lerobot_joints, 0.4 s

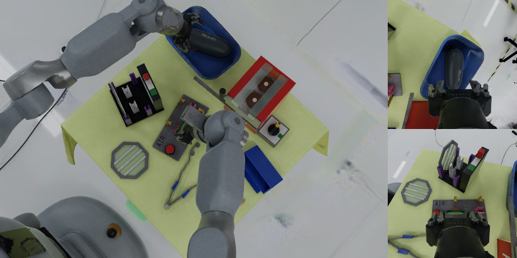R joints 22 77 -91 58 52 -6 -55, 546 27 81, -12 45 -88, 96 27 0, 49. L joints 7 -74 1 -40 -145 -29 -63, 787 189 108, 43 -17 -89, 84 44 32, 74. Camera 361 -228 1448, 15 16 -98, 72 -69 0
{"right_j1.pos": 22.4, "right_j2.pos": 76.9, "right_j3.pos": -91.5, "right_j4.pos": 58.0, "right_j5.pos": 51.5, "right_j6.pos": -6.3, "right_j7.pos": -55.4, "right_grip.pos": 48, "left_j1.pos": 7.5, "left_j2.pos": -74.4, "left_j3.pos": 0.9, "left_j4.pos": -39.5, "left_j5.pos": -144.7, "left_j6.pos": -28.9, "left_j7.pos": -62.5, "left_grip.pos": 73}

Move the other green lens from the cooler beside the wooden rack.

{"right_j1.pos": 25.7, "right_j2.pos": 65.8, "right_j3.pos": -88.5, "right_j4.pos": 68.1, "right_j5.pos": 49.3, "right_j6.pos": -9.7, "right_j7.pos": -55.7, "right_grip.pos": 38, "left_j1.pos": 7.5, "left_j2.pos": -74.4, "left_j3.pos": 0.9, "left_j4.pos": -39.5, "left_j5.pos": -144.7, "left_j6.pos": -28.9, "left_j7.pos": -62.5, "left_grip.pos": 73}
